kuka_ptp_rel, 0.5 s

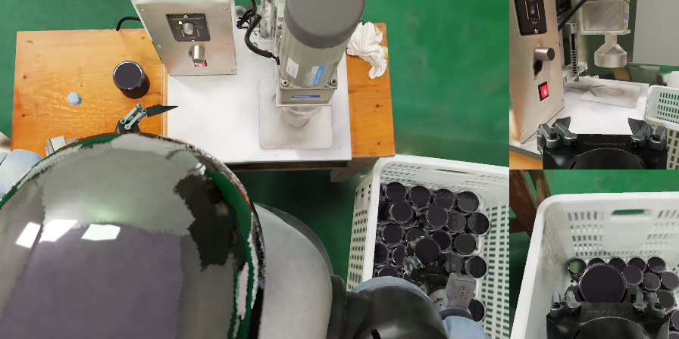R joints -124 60 47 102 30 -9 -10, 139 -430 332, 56 3 -83, 5 -100 0, 62. L joints 110 -60 -43 -119 -17 -11 47, 255 124 558, 54 -79 -28, -83 -56 -3, 83. Camera 63 -55 1461, 15 3 -99, 20 -98 0

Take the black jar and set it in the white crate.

R: PTP_REL {A1 11.18, A2 0.71, A3 -6.87, A4 -11.38, A5 -2.01, A6 0.54, A7 0.91}
R: GRIP(44.9)
L: PTP_REL {A1 0.20, A2 1.16, A3 -5.97, A4 4.49, A5 -6.89, A6 -0.98, A7 2.50}
L: GRIP(84.0)
